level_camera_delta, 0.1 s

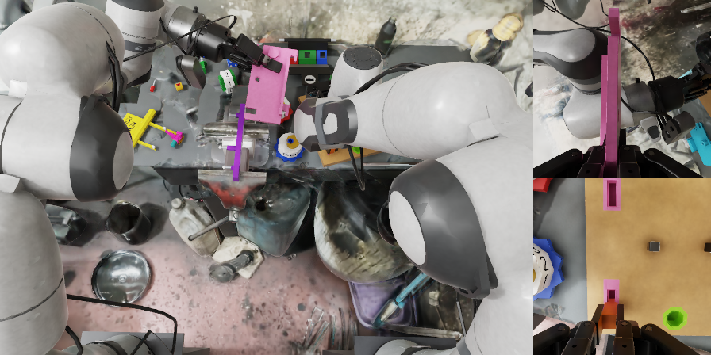R 177 881 463, 1 100 0, 96 -1 28, 17. L 21 626 514, 92 12 -38, 0 95 30, 9. Camera 922, 1 92 39, 100 -1 0

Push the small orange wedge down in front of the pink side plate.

R500488499500500500483 L500500500500500500491
